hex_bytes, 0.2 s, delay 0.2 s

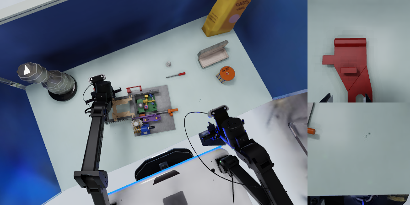R 253 772 35, -17 88 44, 93 0 36, 35. L -257 896 192, -31 83 46, 92 14 37, 31. Camera 968, 0 99 15, 100 0 0

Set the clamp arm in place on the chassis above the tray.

8008008008008008009867F7807804800800800A56
